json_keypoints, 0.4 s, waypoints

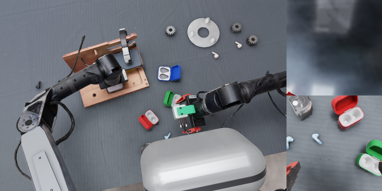R 286 -82 104, 1 50 -86, 100 -2 0, 98. L 484 135 31, 10 3 -100, 12 -99 -1, 64. Camera 165 84 1024, 24 -5 -97, -21 -98 0
{"right": {"points": [284.2, -142.3, 207.2, 226.7, -80.7, 103.4, 344.4, -82.9, 103.6]}, "left": {"points": [472.4, 131.7, 150.2, 489.0, 93.1, 30.2, 478.8, 176.5, 31.3]}}

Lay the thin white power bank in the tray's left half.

{"right": {"points": [285.3, -141.9, 207.4, 226.2, -80.9, 103.9, 345.0, -82.9, 103.1]}, "left": {"points": [471.4, 131.2, 148.3, 488.2, 85.0, 28.6, 477.0, 181.4, 29.1]}}
